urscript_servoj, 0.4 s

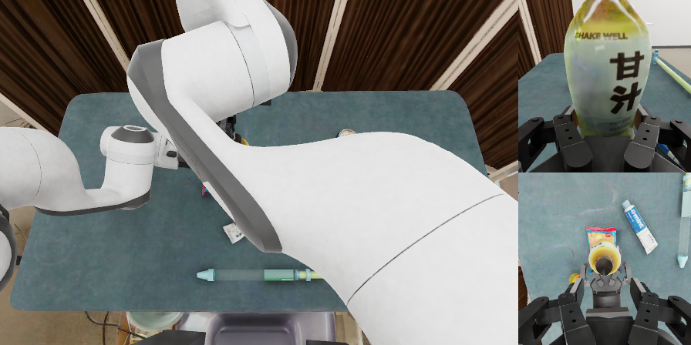R joints 27 11 3 -96 0 108 77, 535 70 350, 1 2 -100, -100 3 -1, 54. L joints 34 33 -31 -121 -67 115 101, 539 70 141, 2 -96 -28, -100 -2 -1, 59. Camera 220 -12 859, 38 3 -93, 7 -100 -1
servoj([0.4745, 0.1897, 0.0596, -1.6807, 0.0054, 1.8840, 1.3453]) # right
rq_move(93) # right
servoj([0.5886, 0.5841, -0.5411, -2.1183, -1.1739, 2.0044, 1.7651]) # left
rq_move(78) # left

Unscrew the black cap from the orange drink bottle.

servoj([0.4689, 0.2036, 0.0690, -1.6511, -0.0106, 1.8502, 1.3668]) # right
rq_move(92) # right
servoj([0.5883, 0.5960, -0.5363, -2.0958, -1.1443, 1.9608, 1.7506]) # left
rq_move(196) # left
